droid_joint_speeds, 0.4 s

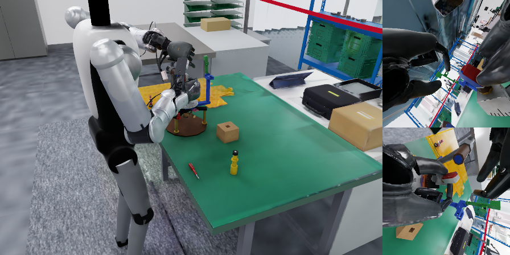R joints -20 -4 49 -85 -9 -19 4, 397 29 241, 15 98 -11, 99 -15 -2, 16, tips 64 135 59, 40 128 141, 26 99 68, 2 107 72, -20 113 68. L joints -64 25 -76 -106 -76 -29 -4, 437 48 294, 79 -5 -61, 1 100 -7, 27, tips 50 -125 89, 6 -129 146, -8 -97 68, -29 -99 69, -49 -97 67. Camera -161 -1176 768, 38 77 -51, 90 -44 0

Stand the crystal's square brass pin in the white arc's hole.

[0.00, 0.01, 0.00, 0.04, -0.01, 0.00, -0.03, 1.00, 0.000, 0.000, 0.000, 0.000, 0.000, 0.000, 0.000, 0.000, 0.000, 0.000, 0.000, 0.000, 0.000, 0.000, 0.000, 0.00, 0.00, 0.00, 0.00, 0.00, 0.00, 0.00, 0.67, 0.000, 0.000, 0.000, 0.000, 0.000, 0.000, 0.000, 0.000, 0.000, 0.000, 0.000, 0.000, 0.000, 0.000, 0.000]
